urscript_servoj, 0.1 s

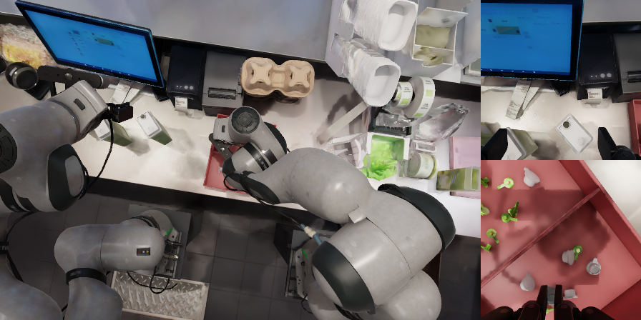R joints 30 16 12 -139 -8 157 -90, 362 38 62, 2 3 -100, 67 74 4, 11. L joints 8 -63 3 -162 -1 126 11, 348 366 395, 46 2 -89, 0 -100 -3, 89. Camera 183 15 1104, 11 2 -99, 16 -99 0
servoj([0.5300, 0.2779, 0.2067, -2.4297, -0.1384, 2.7329, -1.5660]) # right
rq_move(223) # right
servoj([0.1453, -1.0980, 0.0552, -2.8293, -0.0148, 2.2063, 0.1925]) # left
rq_move(1) # left

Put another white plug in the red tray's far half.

servoj([0.5314, 0.3304, 0.2011, -2.4051, -0.1523, 2.7384, -1.5522]) # right
rq_move(255) # right
